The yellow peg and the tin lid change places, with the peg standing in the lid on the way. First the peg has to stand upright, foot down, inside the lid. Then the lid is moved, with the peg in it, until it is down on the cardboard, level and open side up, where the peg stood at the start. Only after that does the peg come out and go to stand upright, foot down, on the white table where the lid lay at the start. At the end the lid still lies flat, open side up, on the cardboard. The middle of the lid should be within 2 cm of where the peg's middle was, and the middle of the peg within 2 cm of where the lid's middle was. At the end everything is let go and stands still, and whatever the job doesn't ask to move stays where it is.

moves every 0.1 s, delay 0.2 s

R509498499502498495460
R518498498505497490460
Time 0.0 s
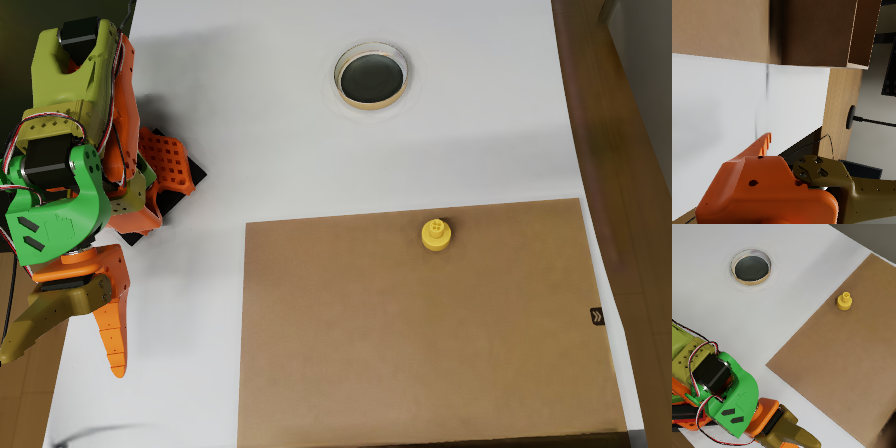C567 R444601261509558419493582557115

R526499499509495487460
R529500501511495486460
R531499503513495487460
R533500505514495488465
R533501509515496490481
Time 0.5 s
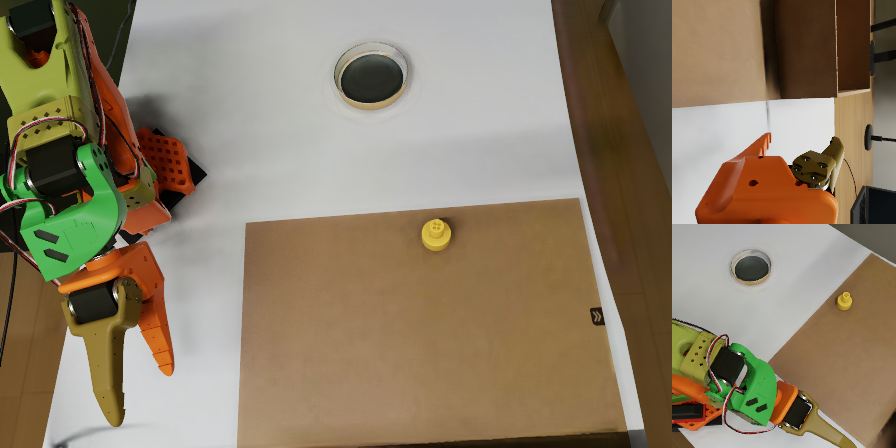C567 R456600261527564428505574567052

R532502513517497491492
R518502508511498496500
R517502510511498498500
R527502515516499496500
R521502511512499497500
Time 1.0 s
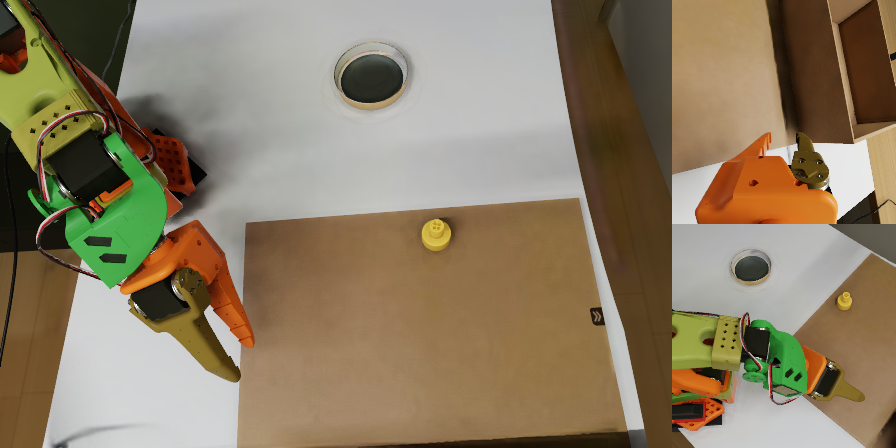C567 R471599266543572445511556582025

R519502513511499499500
R525503519515500499500
R521502515512500500500
R520503516512501501500
R525504520515502501500
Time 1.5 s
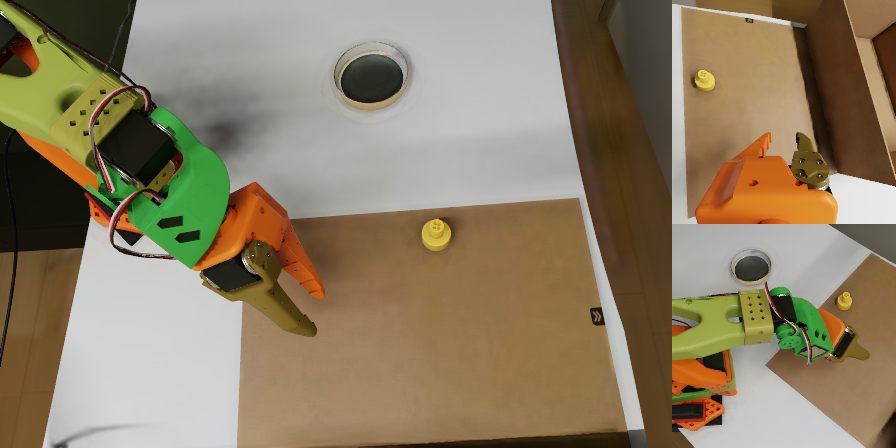C567 R484599274550579464513535593025

R524503519513501502500
R523504519512502503500
R524506521512504504500
R523505519511504505500
R514504511506502504500
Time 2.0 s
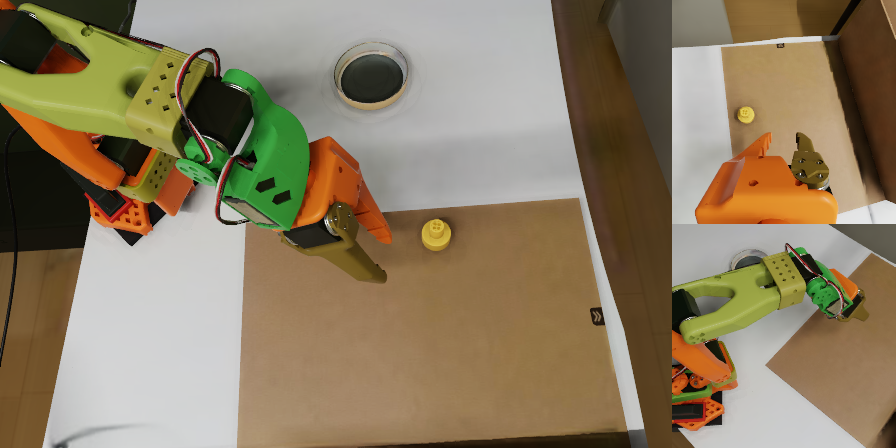C567 R498599284549585481516513598025

R509508509504502503500
R509512510505503504500
R508512509505502504500
R507509507504502504500
R504507505503501503500
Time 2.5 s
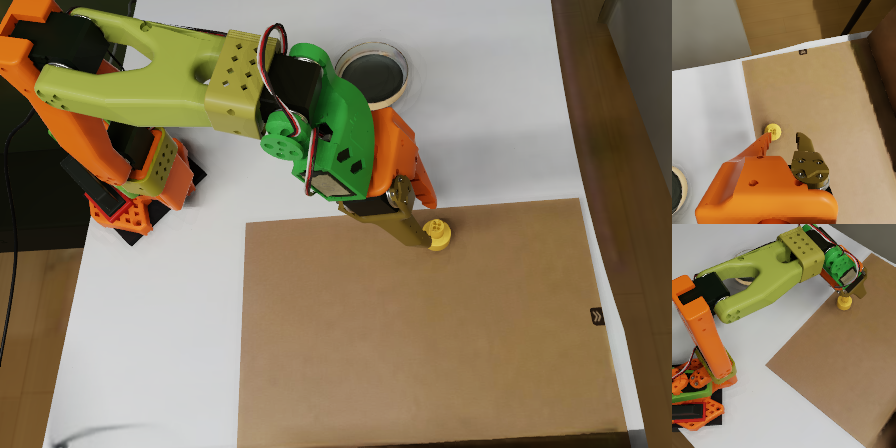C567 R505601290545588489519503598025

R500509503501501503500
R498511501501501503500
R498512501501501503500
R498513501501501503500
R498513501501500503500
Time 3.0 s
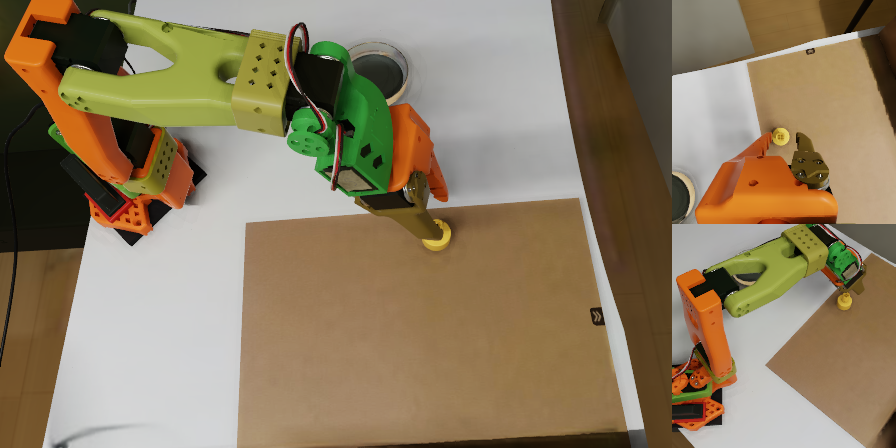C567 R507604293544589491520500598025

R498511501501500503500
R498508501
R497506501
R497506500
R498505500
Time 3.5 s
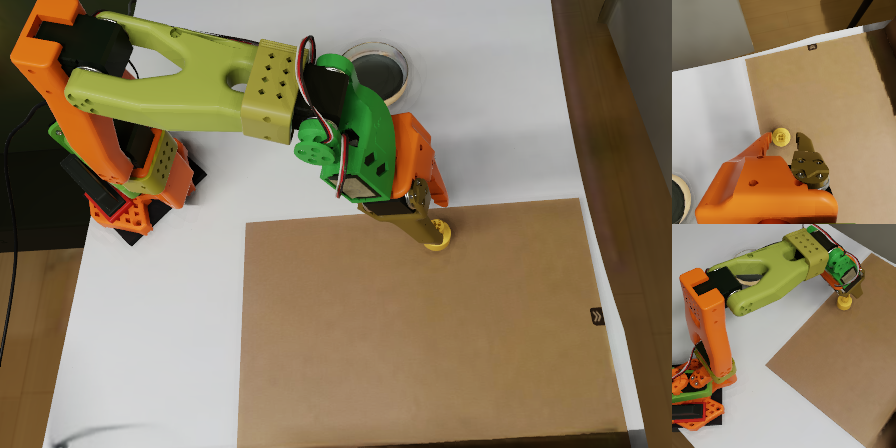C567 R507606293543590491520500598025

R498504501
R498504500
R499503500
hold
hold
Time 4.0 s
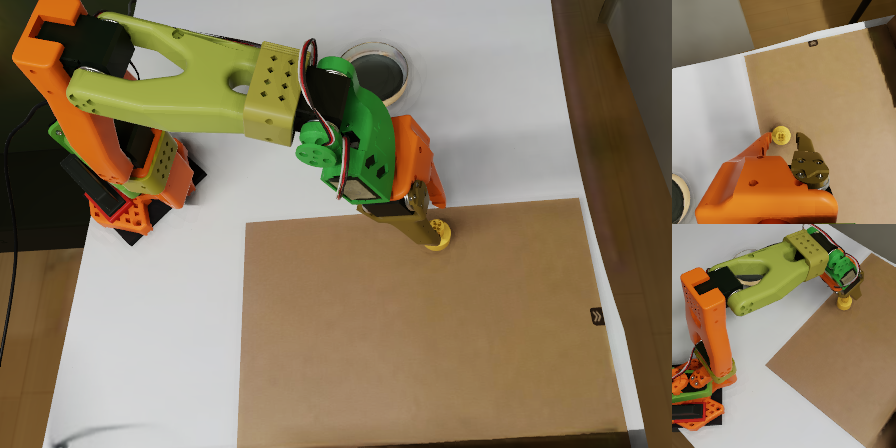C567 R507607293542590492521500598025

hold
R500505500
R500509500
R500509500
R500506500
R499506499
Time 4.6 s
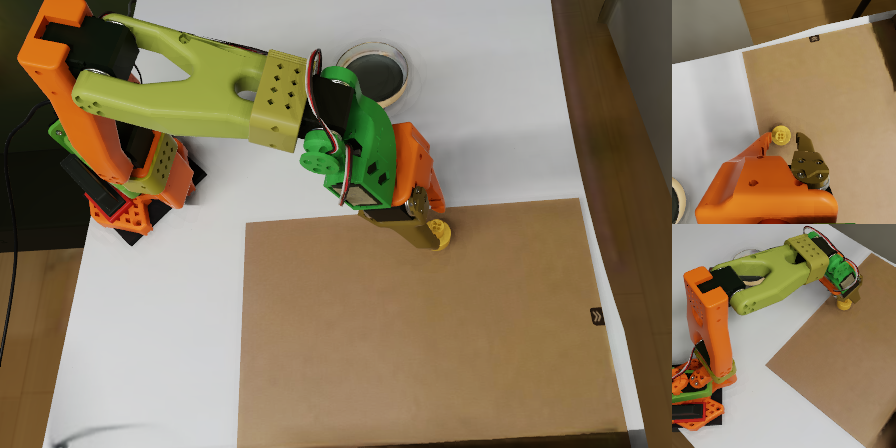C567 R507610293542591492521500598025

R499506497500501500500
R499506496500502500500
R499506496
R499504498500501500495
R500501498500501500495
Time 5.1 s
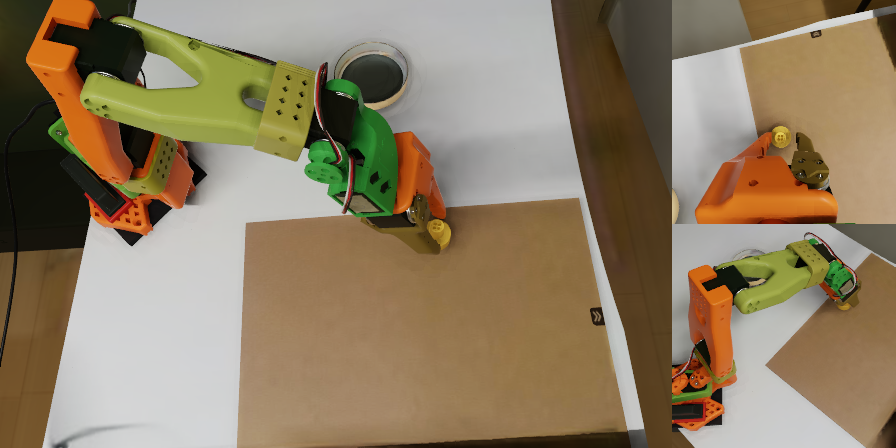C567 R507613293542590492521500598025

hold
hold
hold
hold
R499500499500500500479
R499500499500500500479
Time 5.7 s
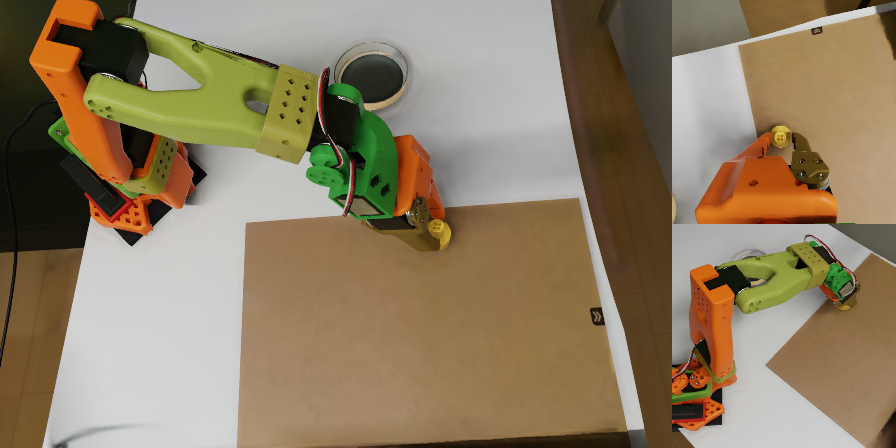C567 R507614293542591492521499598021

R500500500500500500490
R500499500500500500490
R500499499500501500490
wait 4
R502489502500499499490
R505477505499498497490
R505471512499494496490
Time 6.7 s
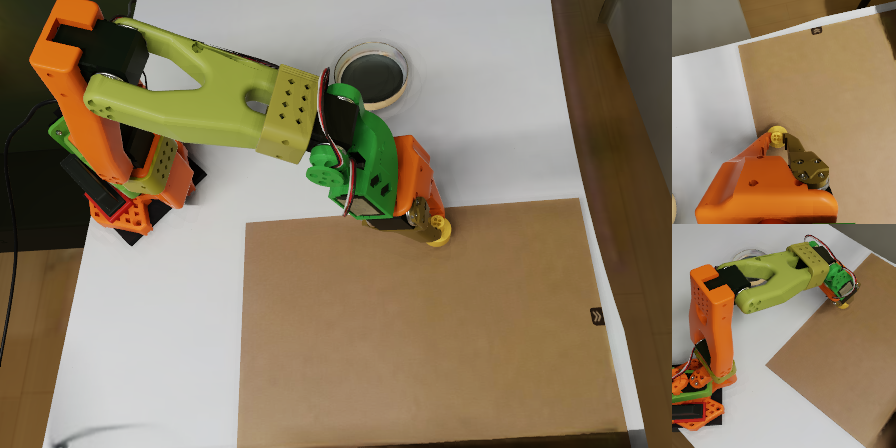C567 R507614293541591492521499598011

R504469518499492496490
R501482529500488499490
R498493535500485500490
R497497528500488500490
R497496527500488499490
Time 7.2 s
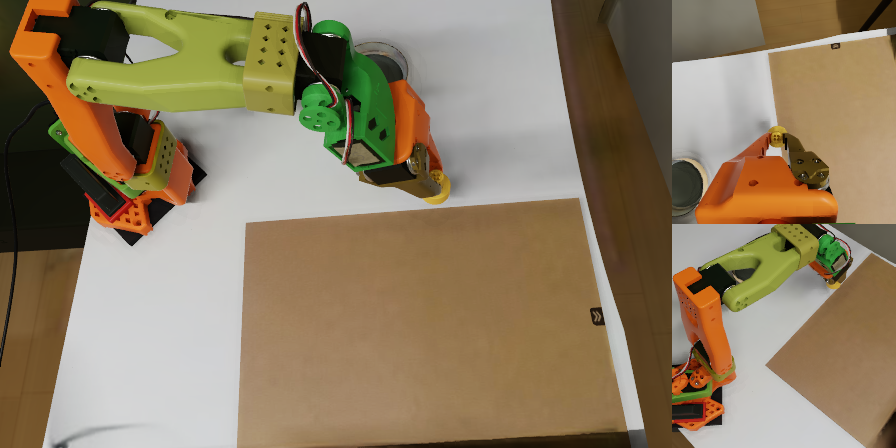C567 R507605299542591495512499599011

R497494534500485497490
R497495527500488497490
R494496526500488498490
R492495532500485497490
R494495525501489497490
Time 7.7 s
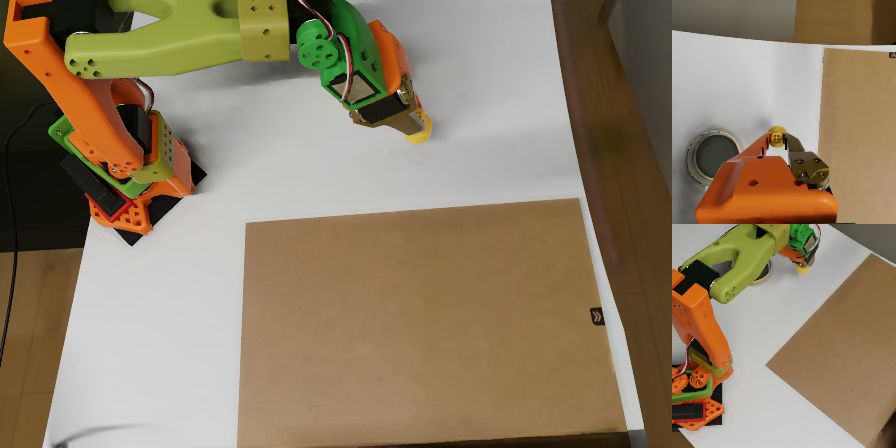C567 R504605315540592505488499599011

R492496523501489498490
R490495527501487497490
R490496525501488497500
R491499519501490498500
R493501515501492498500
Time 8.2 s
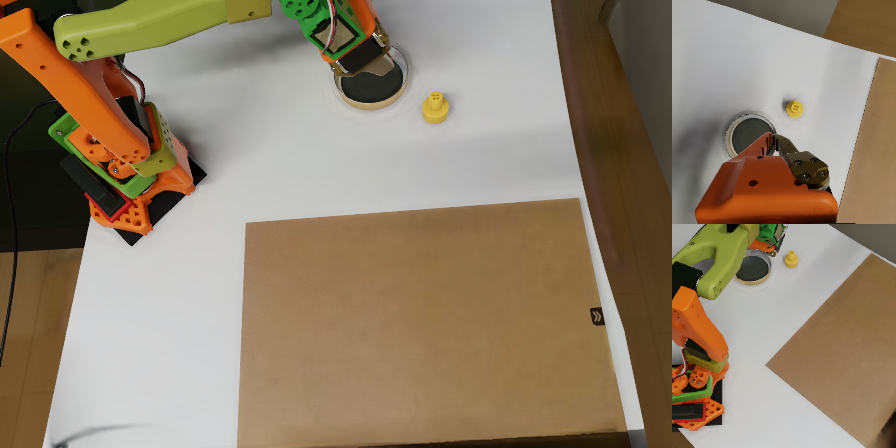C567 R499605329538591514467499594000

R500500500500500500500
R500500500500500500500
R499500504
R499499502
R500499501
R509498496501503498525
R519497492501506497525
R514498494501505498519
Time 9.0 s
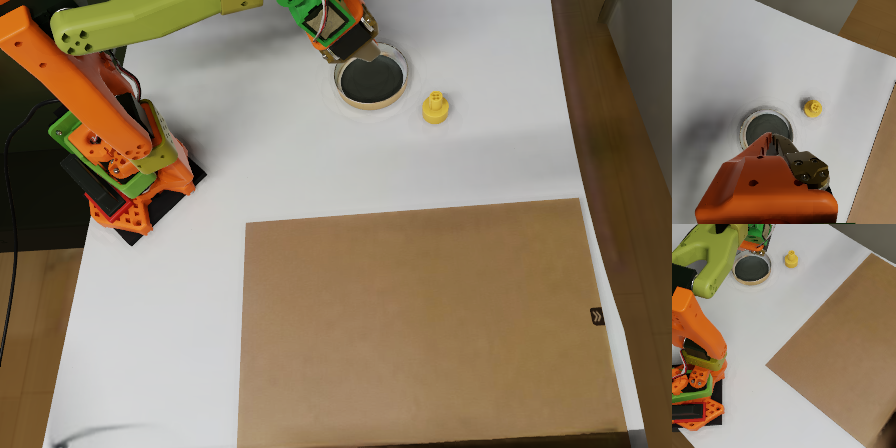C567 R497606333538591517460499592003

R511500494500503499505
R513502492499504500500
R513503492499503500500
R511502494499502499500
R508502495499502500500
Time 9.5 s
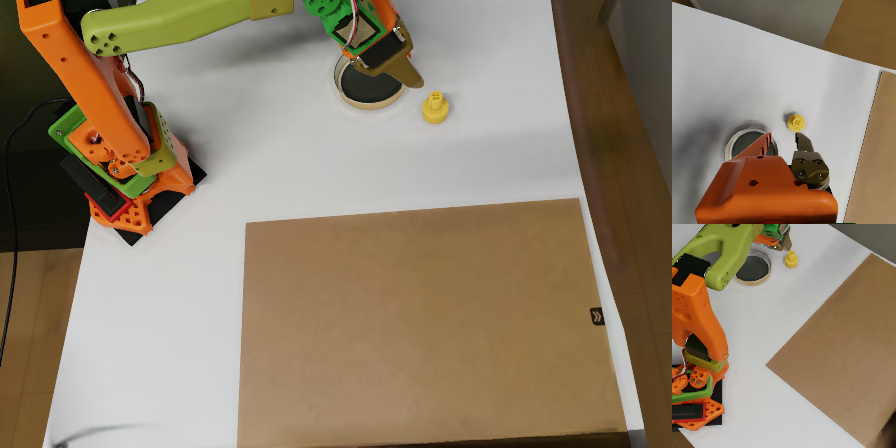C567 R504606329541590514469499595024

R506501496
R505501497500501500500
R506501497500501500500
R506502496500502499500
R505502497
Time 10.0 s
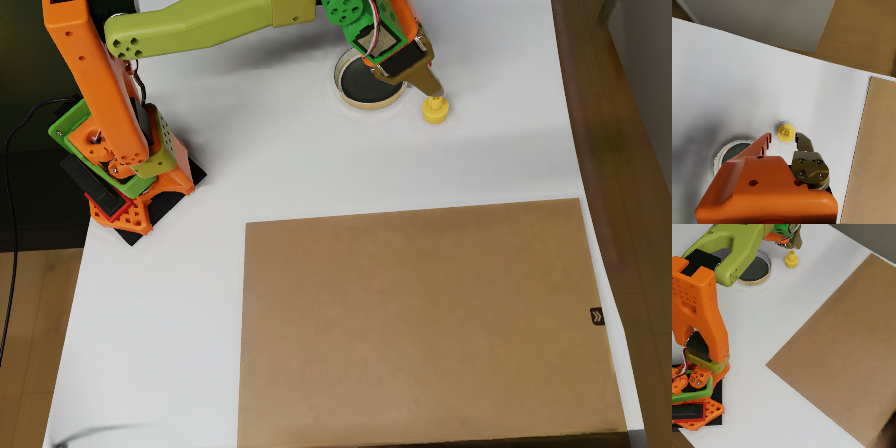C567 R508606327543590513472500596024

R503501498
hold
hold
hold
hold
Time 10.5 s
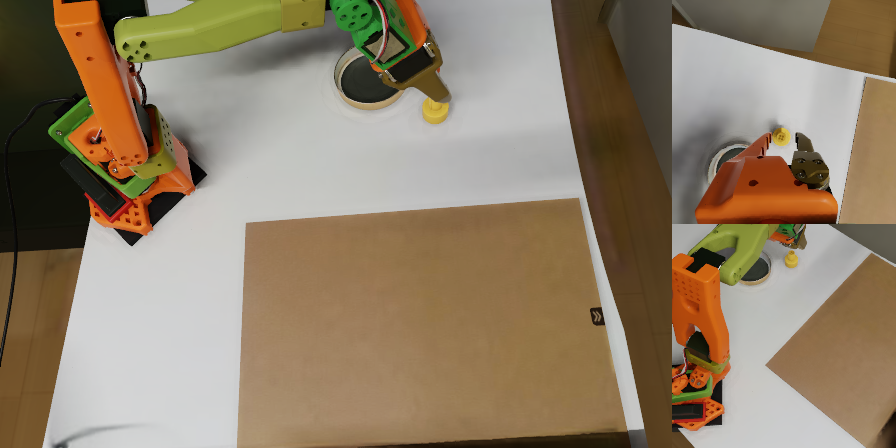C567 R510607326543590512474500597024

R499507500500500501500
R498513500
R497513499499500502500
R497511499499500503500
R498507500
R498507500
R499508499500501501500
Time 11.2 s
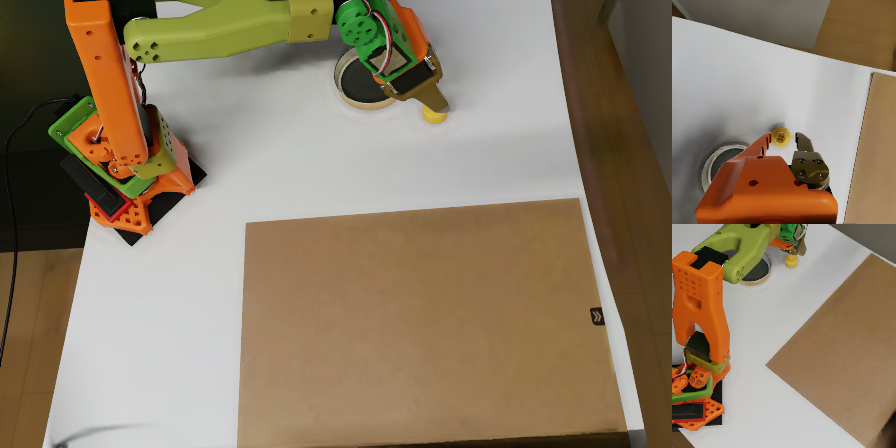C567 R509611326541590511474500596024

R499509499
R498508500500502501500
R498505500
R499503500500501501495
R499502500500500501495
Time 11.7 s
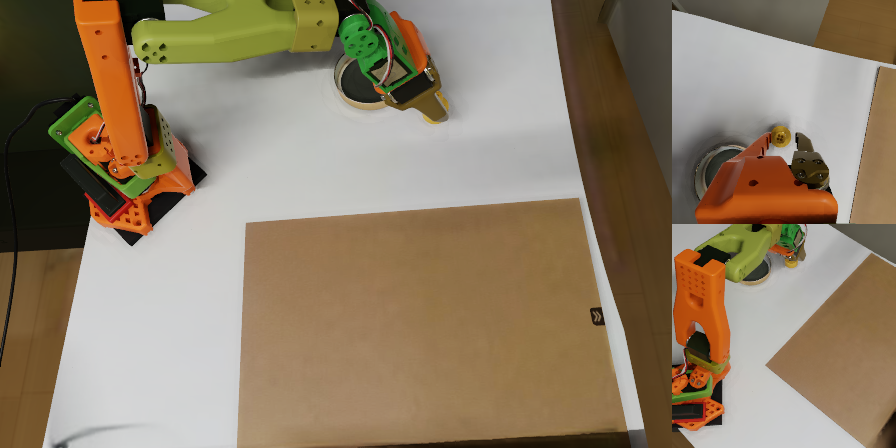C567 R509614326541591511474500597024

hold
hold
hold
hold
R500500500500500500480
R500500500500500500480
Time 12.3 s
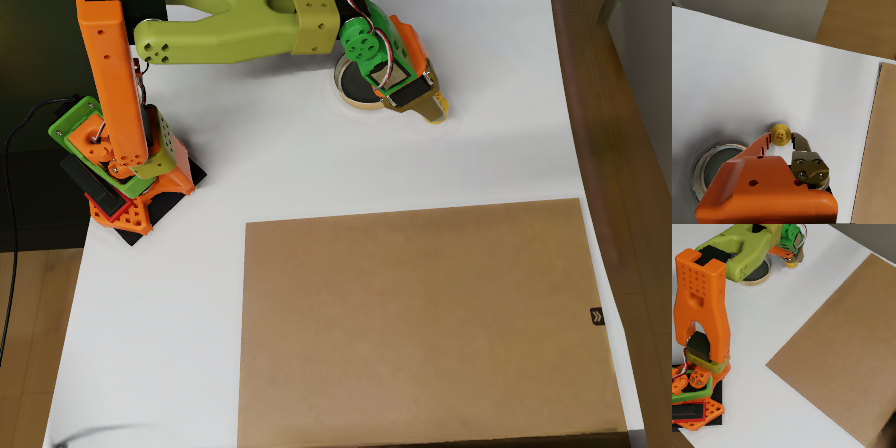C567 R509615326540591511475499597020

R500500500500500500484
R500500500500500500490
R500500500500500500490
R500500500500500500490
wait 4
R501490500501500499490
R502479501501500498490
R495474508501497498490
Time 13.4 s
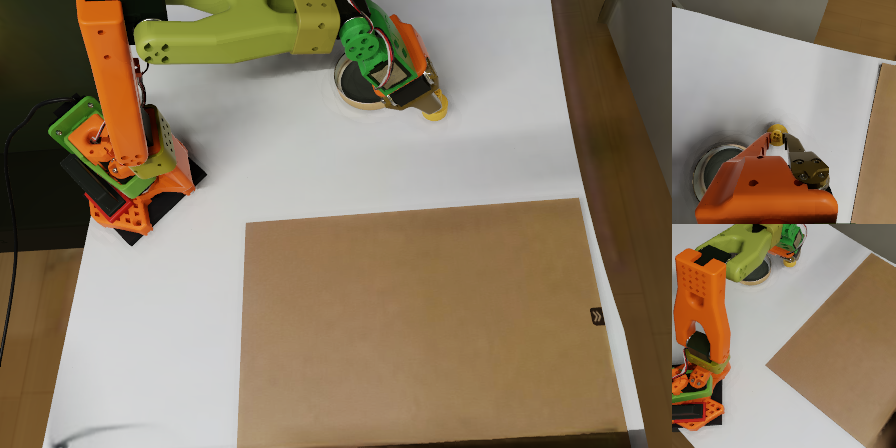C567 R509615326539591511475499597011

R488470516501493497490
R480480519500490498490
R479490519500489498490
R482493516501491498490
R490493510501494497490
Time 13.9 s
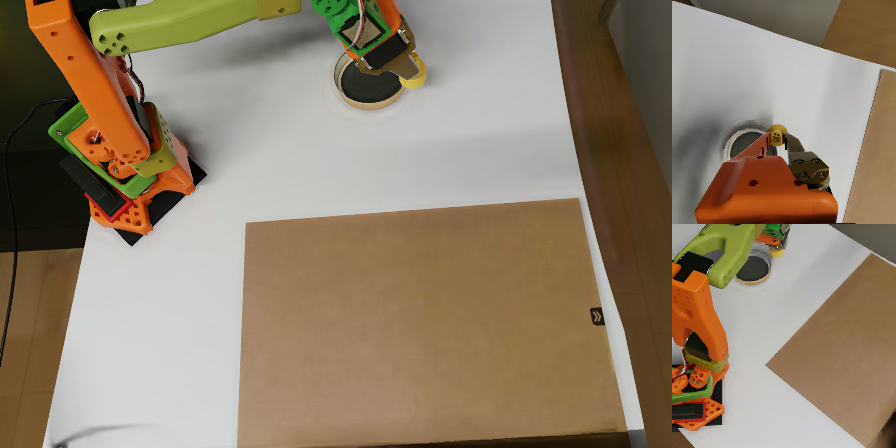C567 R503606330538591514467499594011

R492498507501495498490
R491501508501495498490
R491500508501495498490
R493498506501496497490
R497500505501497498490
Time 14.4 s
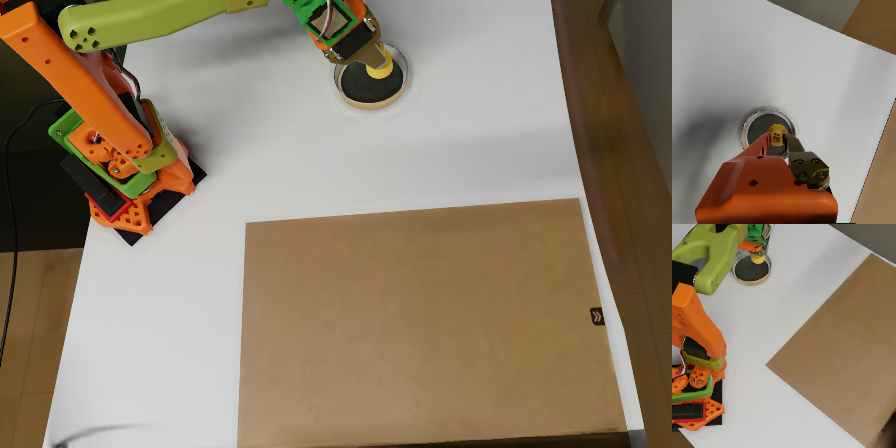C567 R496607334536592517459499591011

R499502504
R499504503
R498505502500499500490
R499505502
R499503502
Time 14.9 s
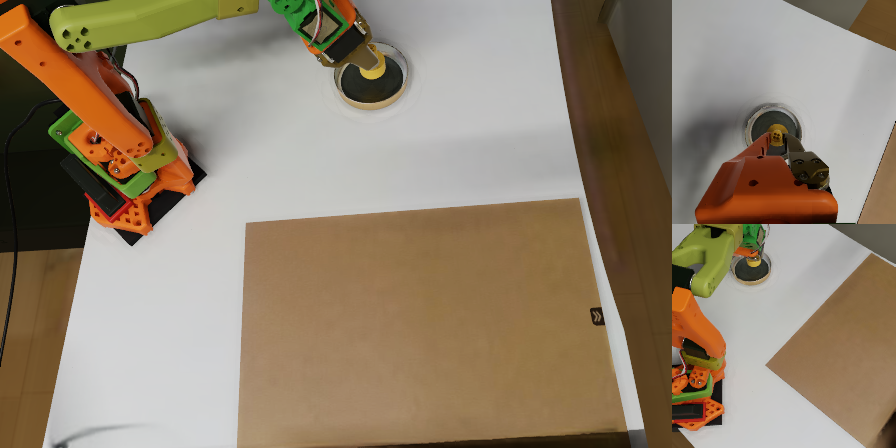C567 R495609335537591519457499590011

R498502502
R499500502
R499500502
R499500502
R499500502
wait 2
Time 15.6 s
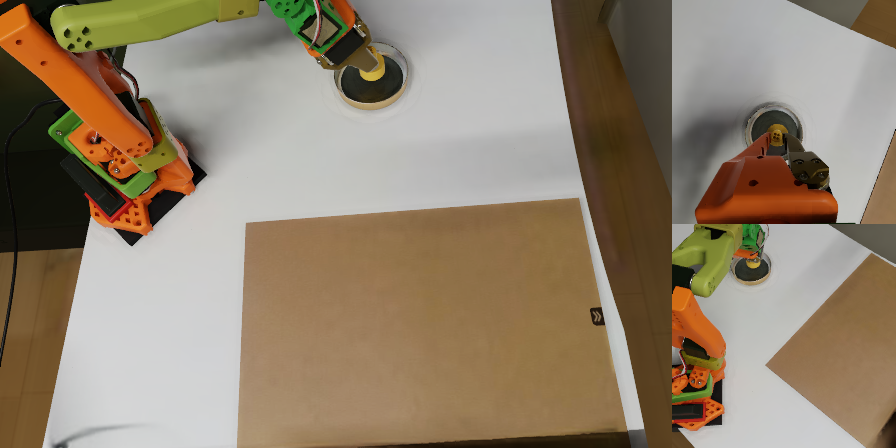C567 R494609335538591519456499590011

hold
R500504501499498500490
R500507501
R500509500
R500507500499498500490
R500506500
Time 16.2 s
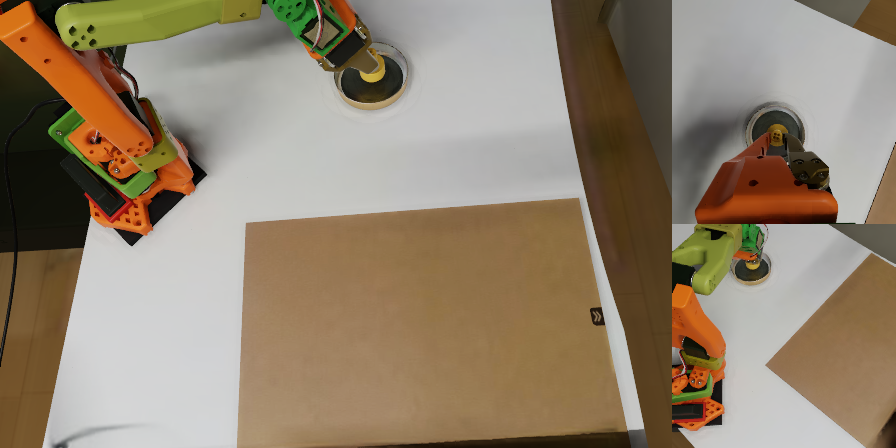C567 R495611335538591520456499590011

R500507500
R499507500
R499504500500499500514
R500501500500499499511
R500501500500499500508
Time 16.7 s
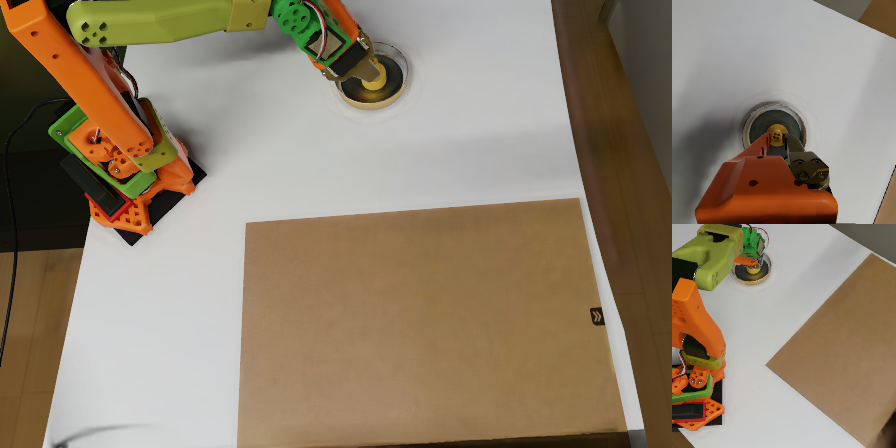C567 R495614335537591520455499589011

hold
hold
hold
hold
hold
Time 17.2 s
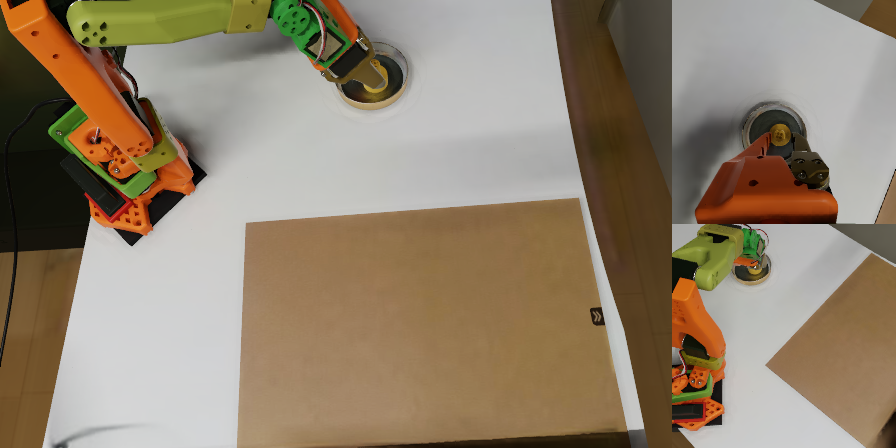C567 R495614336538590520454500589020

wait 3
R501489501501500499500
R501478502502501498500
R498475509502498498500
R496477515502494498500
R491492518501491499493
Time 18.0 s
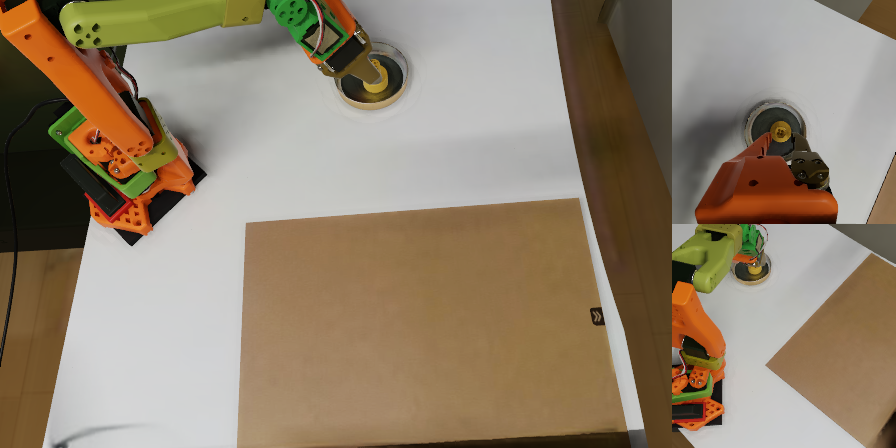C567 R494611336536591520453500588020

R489503519501491499493
R493503512501494499495
R498507504
R499513501
R498514499
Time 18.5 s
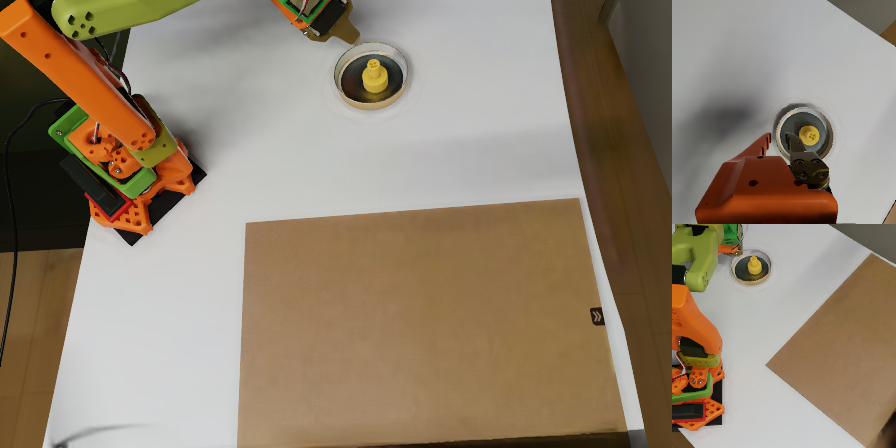C567 R490609344535590525442500581014

R498511500
R499509500
R499506500
R499506500
R499507499
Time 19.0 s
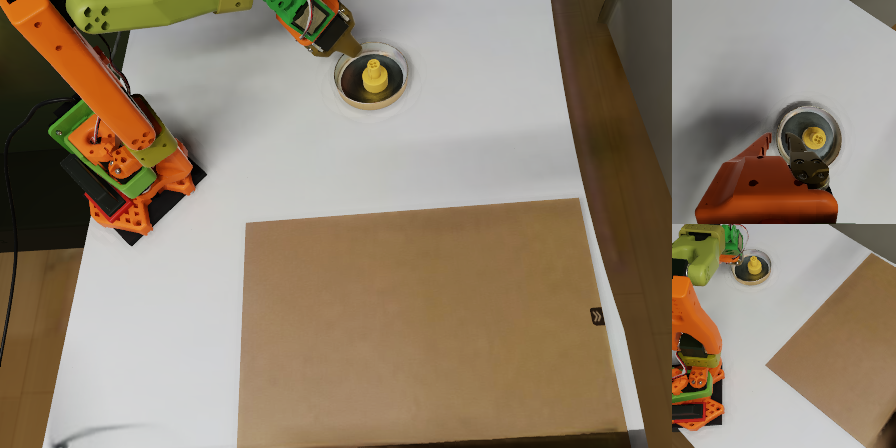C567 R490615344535590526441499581014

R499508499
R499506500
R499503499
hold
hold
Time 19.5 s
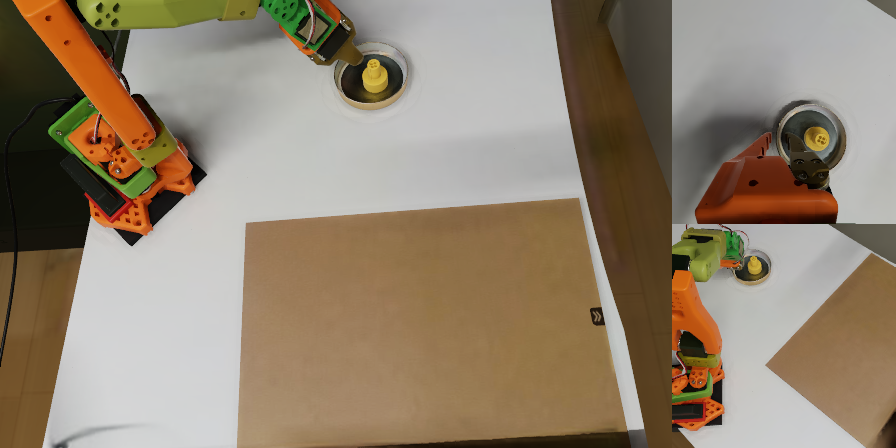C567 R490618344535590526441499581014

hold
hold
R500501500500500501486
R500500500500500500486
R500500500500500500494
hold
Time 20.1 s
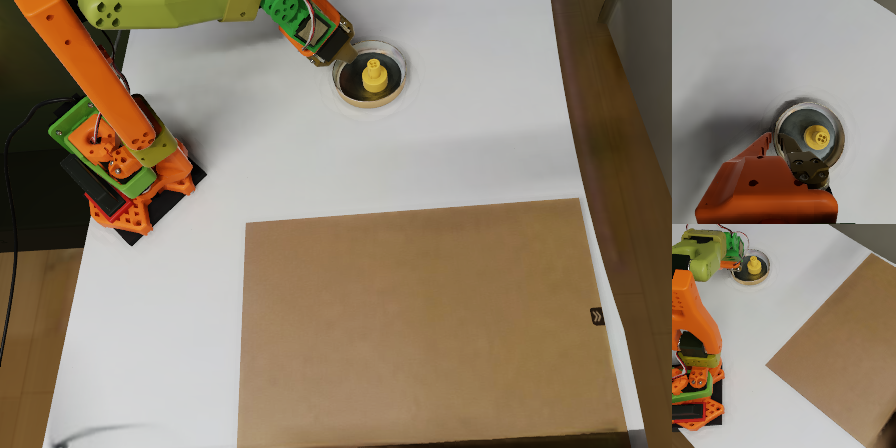C567 R489618344534590526441499581004

hold
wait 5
R503491499500501499498
R506483498501502498498
R509478493501505498498
R512474490501507498498
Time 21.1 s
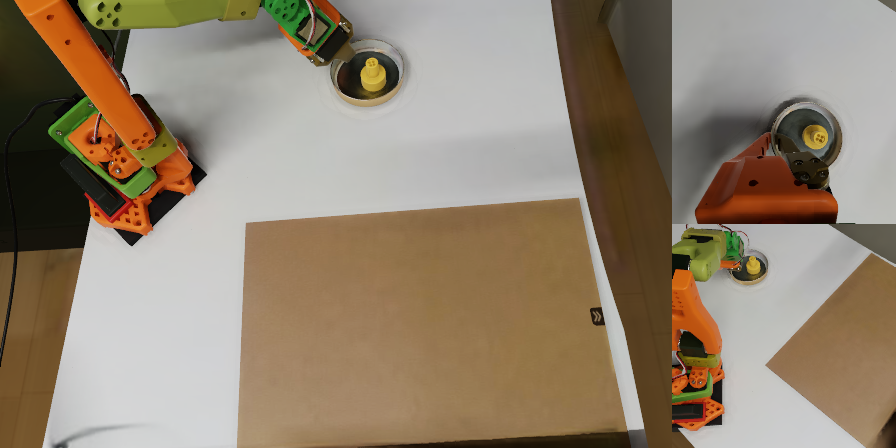C567 R489618344533591525441499581003

R517484480501512498498
R521493473501515499498
R514496482500510499498
R512497481500510499498
R514500471500514501498
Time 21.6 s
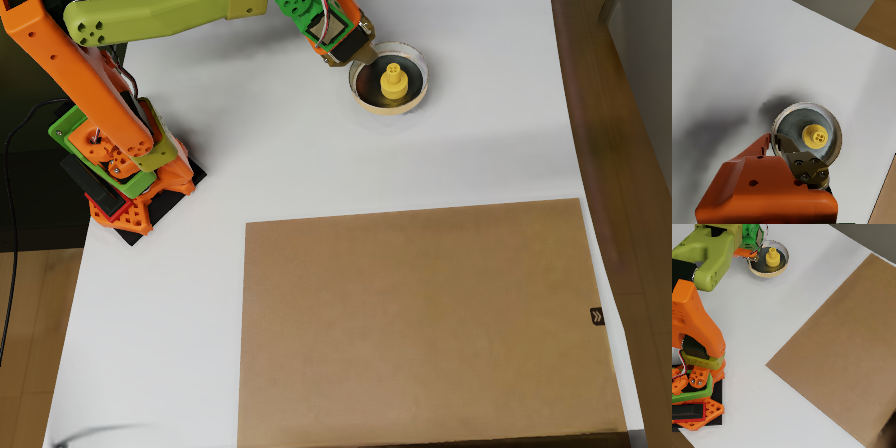C567 R496610336538590520455499589003

R512500475500512501498
R510500475500512500498
R511500468500515500498
R509500473500512501498
R507499473500512501498
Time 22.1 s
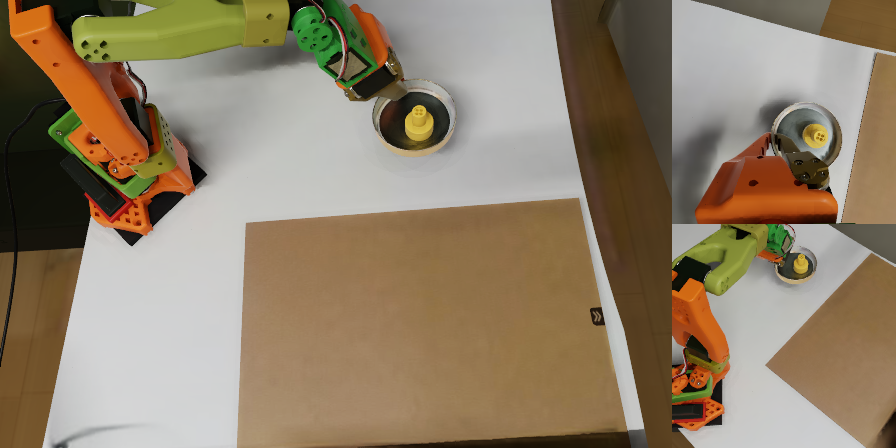C567 R502610325541590512473499596003

R506499466500514500498
R505500471500512500498
R503500474500511500498
R502500472500512501498
R501501474500511501498
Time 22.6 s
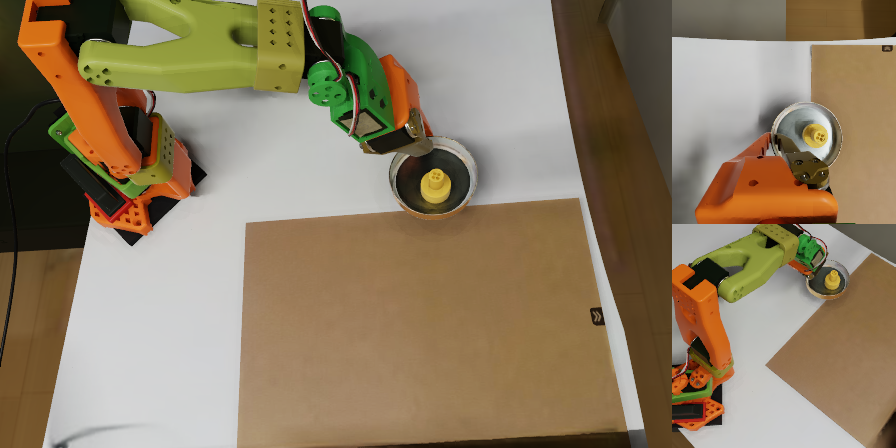C567 R507610309543590502498499600003

R500501486500506500498
R500505491500503500498
R499509490500504500498
R499510490500504500498
R498509493500503501498
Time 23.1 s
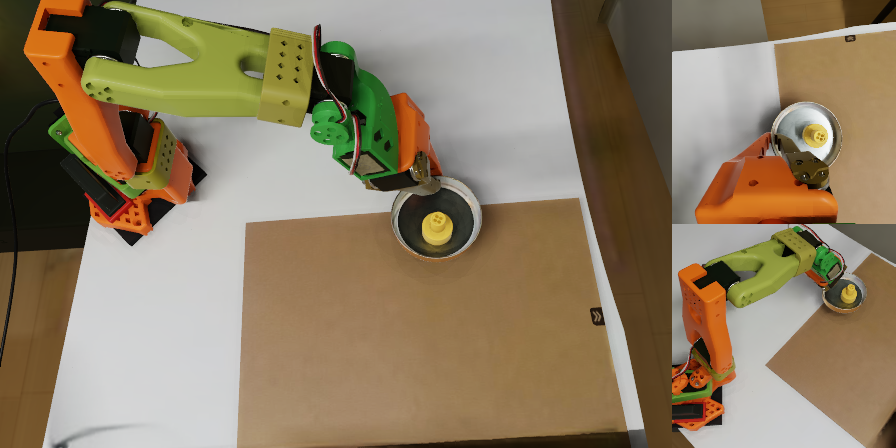C567 R507612300542591496510499599003

R498506494
R499506495
R499508497
R499508497
R499507497
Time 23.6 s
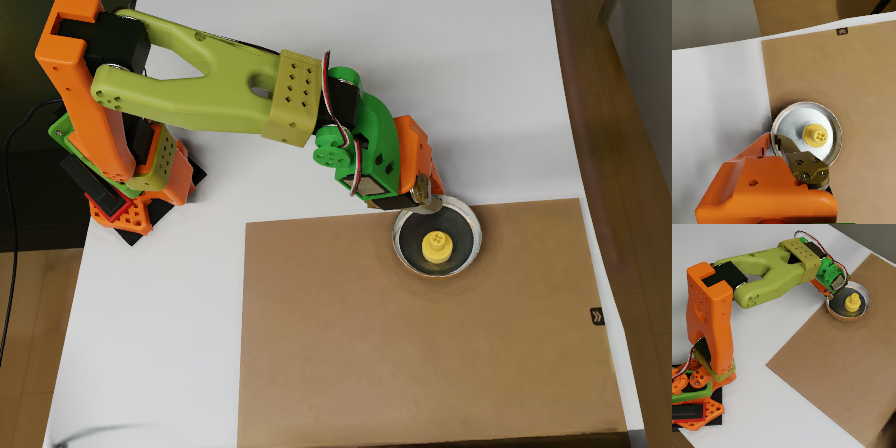C567 R507615298542590495513499599003

R499504498500501500514
R498502498500501501509
R499501497500501501506
R499501497
R498501498
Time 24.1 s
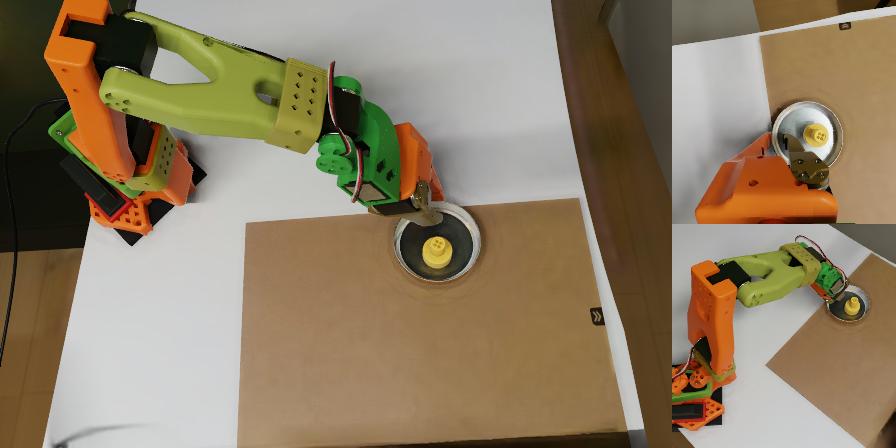C567 R508617298542590495513499599011

R498502498
R499501498
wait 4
R502488503500498499500
R504477506500497498500
R504470501500499497500
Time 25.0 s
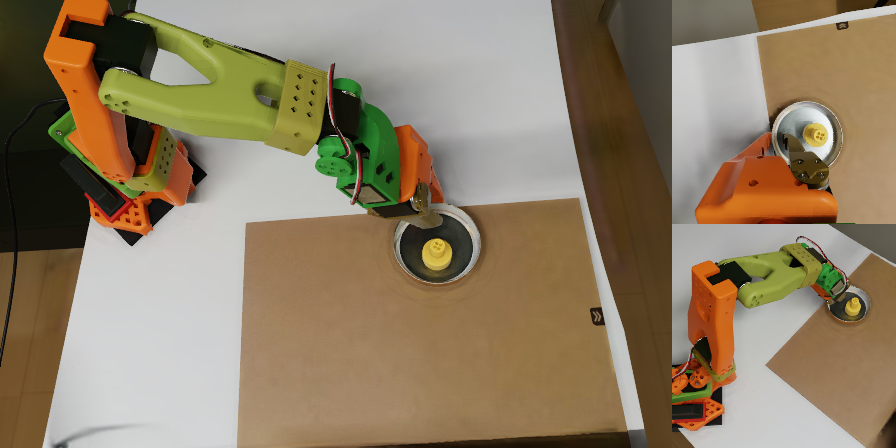C567 R507617298541591495514499599011

R505463495499502495500
R501477486499506497500
R499489478499509498500
R498495483500507499500
R500501490500504498514
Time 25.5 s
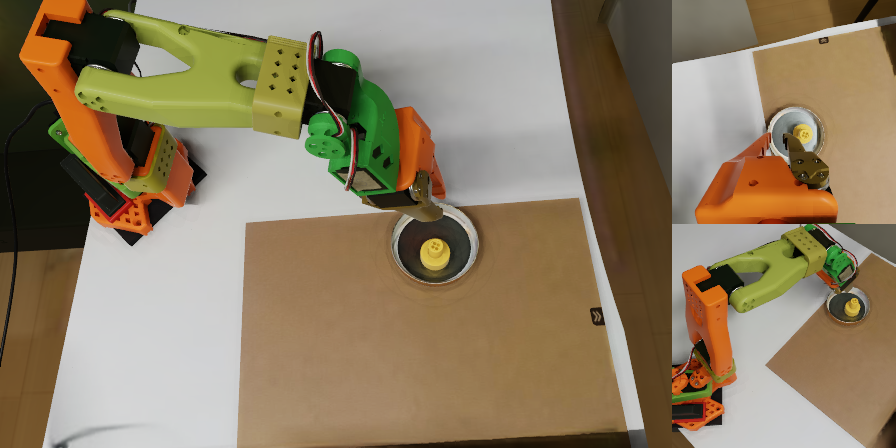C567 R507608294540591493519499598011

R500507493500503499514
R500508494500502499509
R499508496500501500500
R499505497
R500505499
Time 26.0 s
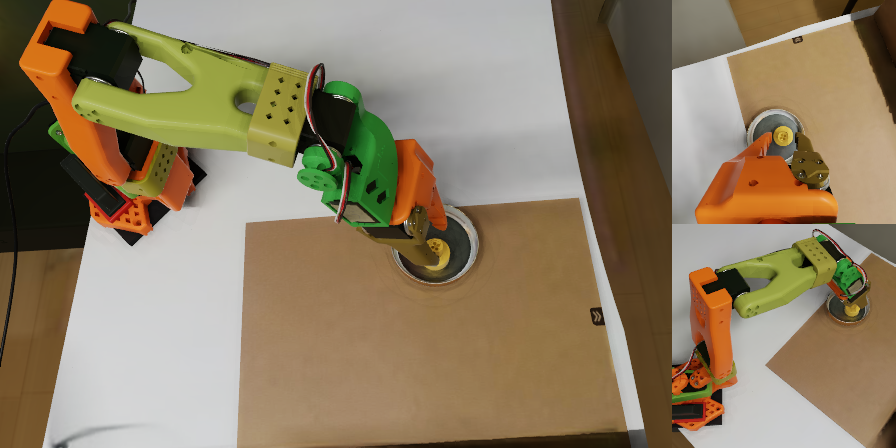C567 R507609289541591489527499596024

R501506500
R500507501
R500506501
R501502501500500499496
hold
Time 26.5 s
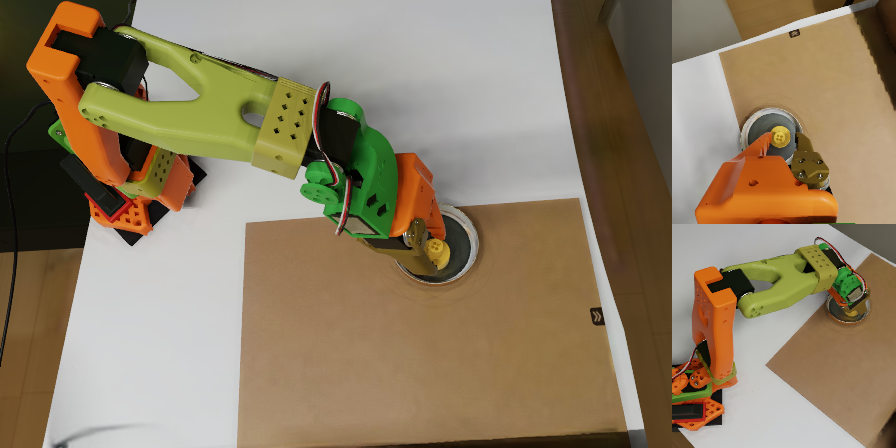C567 R506613288540591489528499596024

hold
hold
hold
hold
R500500500500500500479
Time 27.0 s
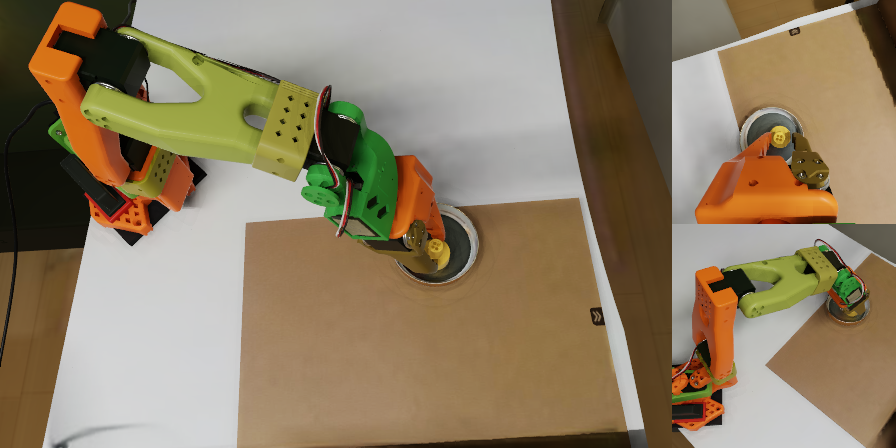C567 R506613288540591489528499596021

R500500500500500500479
R500500500500500500489
R500500500500500500490
R500500500500500500490
hold
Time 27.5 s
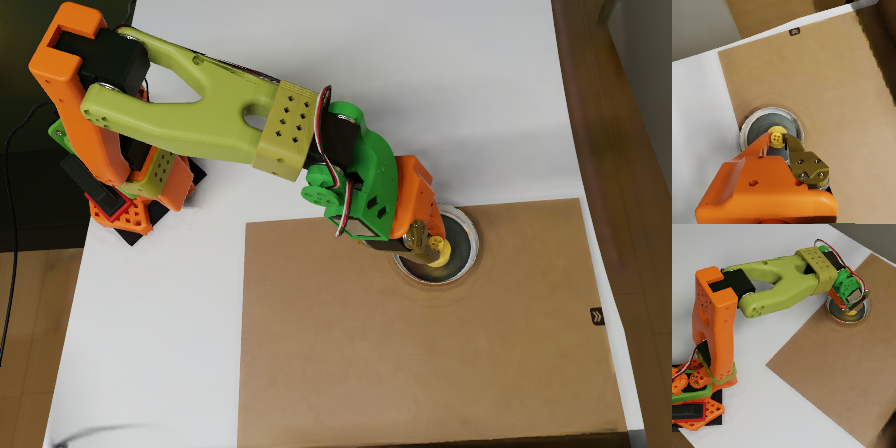C567 R506613288540591489528499596011

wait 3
R501489500500500499490
R502478500499500498490
R505472508499496497490
R507469517499492496490
R505482528499488498490
R504493534500486497490
R501497526500489498490
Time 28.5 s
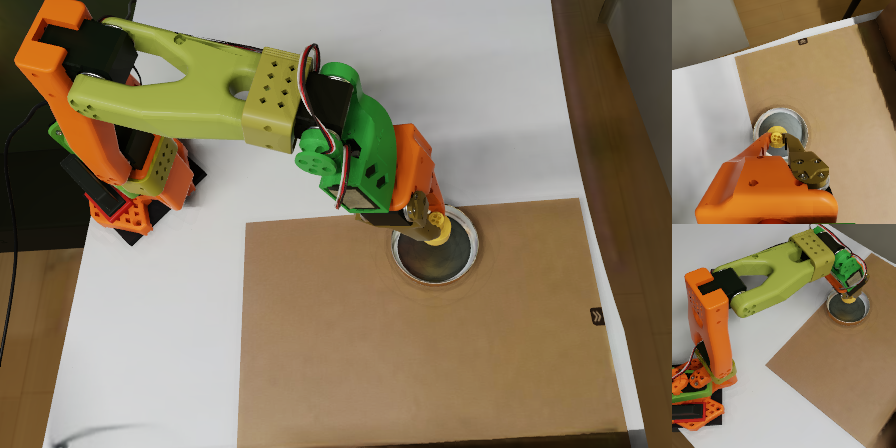C567 R507605292541591491522500598011

R500497526500489498490
R499497533500486498490
R499497528500489498490
R497497526500489498490
R495497532500486497490
